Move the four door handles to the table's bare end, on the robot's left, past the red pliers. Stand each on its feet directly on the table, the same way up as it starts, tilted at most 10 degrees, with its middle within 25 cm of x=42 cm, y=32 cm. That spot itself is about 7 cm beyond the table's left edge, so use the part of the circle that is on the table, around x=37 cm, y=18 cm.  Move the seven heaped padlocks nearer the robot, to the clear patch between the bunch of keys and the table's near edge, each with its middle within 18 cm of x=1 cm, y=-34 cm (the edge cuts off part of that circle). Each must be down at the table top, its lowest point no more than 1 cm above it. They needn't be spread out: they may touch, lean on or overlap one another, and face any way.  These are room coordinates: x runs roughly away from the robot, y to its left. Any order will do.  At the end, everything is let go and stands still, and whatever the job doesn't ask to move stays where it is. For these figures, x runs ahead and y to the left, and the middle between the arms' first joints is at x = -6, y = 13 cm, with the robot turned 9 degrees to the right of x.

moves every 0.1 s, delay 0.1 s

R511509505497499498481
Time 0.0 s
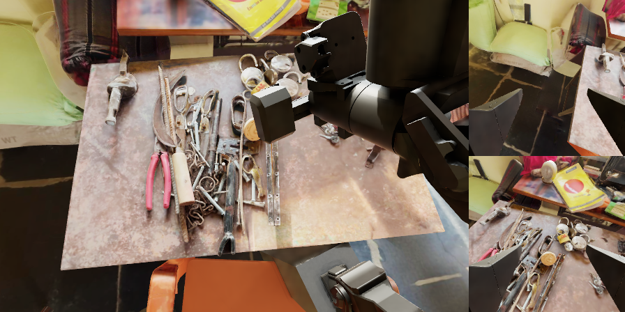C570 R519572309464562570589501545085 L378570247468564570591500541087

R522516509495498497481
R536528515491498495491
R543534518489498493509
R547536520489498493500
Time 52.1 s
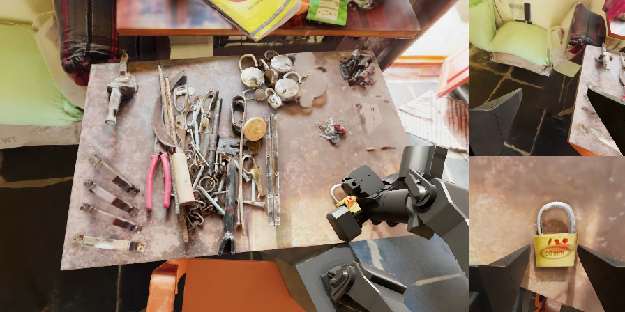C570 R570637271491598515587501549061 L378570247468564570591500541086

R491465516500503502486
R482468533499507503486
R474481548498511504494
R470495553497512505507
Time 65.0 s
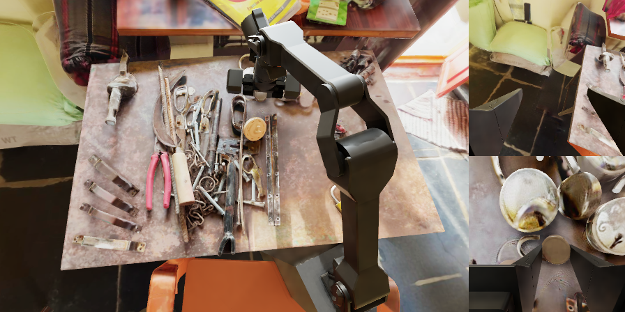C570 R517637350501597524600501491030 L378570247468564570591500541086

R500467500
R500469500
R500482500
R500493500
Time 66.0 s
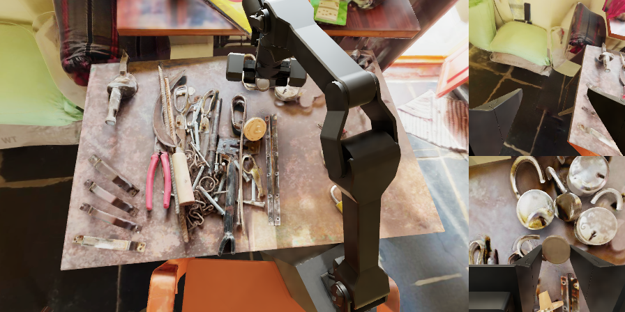C570 R518627348501597524600501490030 L378570247468564570591500541086

R518500451499504500490
R521498441500504500490
R523499436500505500490
R522499436500505500490
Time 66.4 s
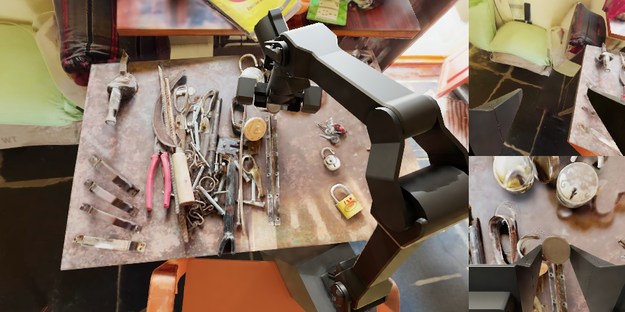C570 R526626326503597524599501485030 L378570247468564570591500541086

R522499435500505500490
R523500435500505500490
R523500435500505500490
R523499435500505500490
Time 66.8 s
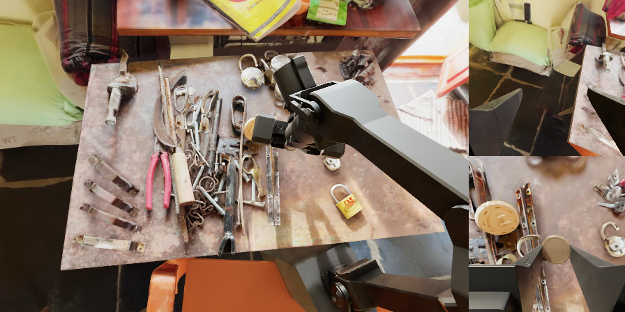C570 R534625300504597524598502478030 L378570247468564570591500541086

R522501436499504500490
R521501438499504500490
R517513451500504500490
R513523463500503500490
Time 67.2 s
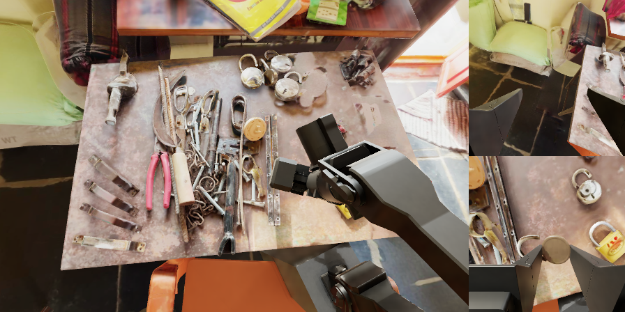C570 R542626276505597524596501473030 L378570247468564570591500541086

R507527481
R503525493
R500519499
R500515499
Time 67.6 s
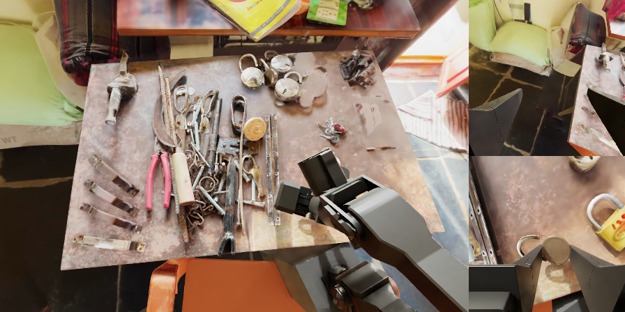C570 R544636271505597524596502472030 L378570247468564570591500541086

R500508500
R500502500
R501500500
hold
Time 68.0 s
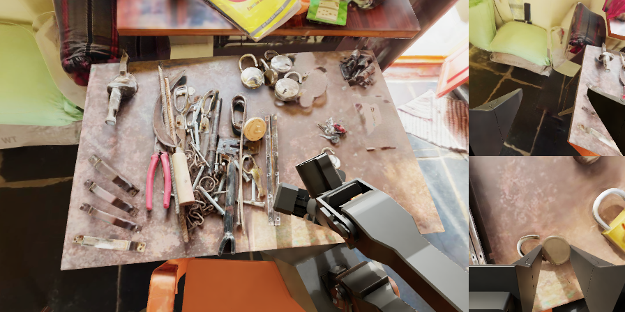C570 R544638271506597524596501472030 L378570247468564570591500541086

R500500500500500500519
R499500500500500500519
R500500500500500500519
hold
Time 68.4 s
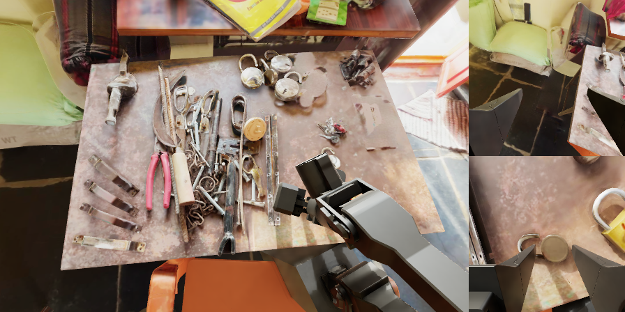C570 R544638271505597524596502472050 L378570247468564570591500541086

hold
hold
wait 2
R500485500
R500469501
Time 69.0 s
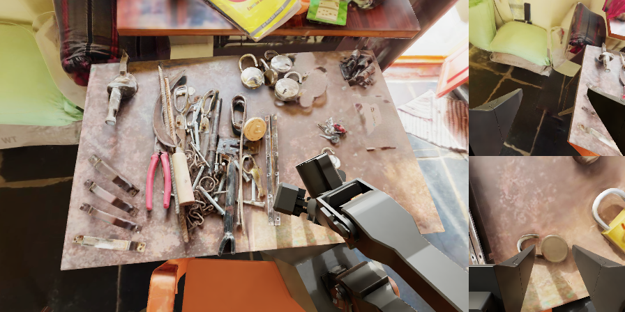C570 R544636271505597524596502472048 L378570247468564570591500541086

R498464520500498500532
R496468539500495500532
R494481556501492500519
R494494562501491500500
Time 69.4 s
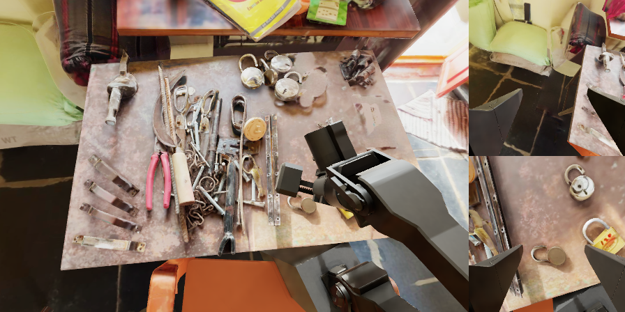C570 R543624287505597524598501478080 L378570247468564570591500541086

R493501565500490500500
R493500566500491500500
R493500566500491500500
R493500566501491500500
